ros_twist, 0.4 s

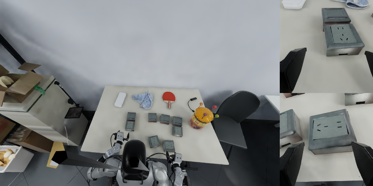R 134 -267 71, 89 7 -46, -4 -98 -22, 62. L 272 129 85, 92 -17 -35, -18 -98 0, 80. Camera -80 -26 1033, 65 3 -76, 5 -100 0

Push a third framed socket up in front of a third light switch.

right_twist: {linear: {x: 0.001, y: -0.001, z: 0.000}, angular: {x: 0.00, y: -0.01, z: 0.00}}
right_gripper: {position: 0.063}
left_twist: {linear: {x: 0.000, y: 0.000, z: 0.000}, angular: {x: 0.00, y: 0.00, z: 0.00}}
left_gripper: {position: 0.080}
